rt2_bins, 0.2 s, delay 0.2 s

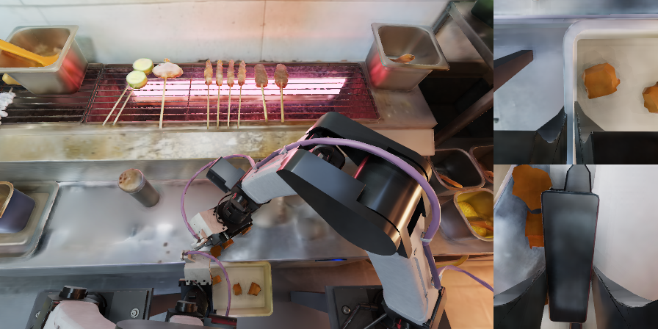R 194 33 40, -28 42 -86, 81 59 2, 38. L 34 99 -30, 54 -6 -84, 0 -100 7, 4. Camera 42 -5 699, 47 -2 -88, -1 -100 1

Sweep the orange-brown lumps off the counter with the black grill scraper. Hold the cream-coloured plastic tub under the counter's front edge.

0 113 122 128 128 128 99 255 128 128 128 128 128 128 255
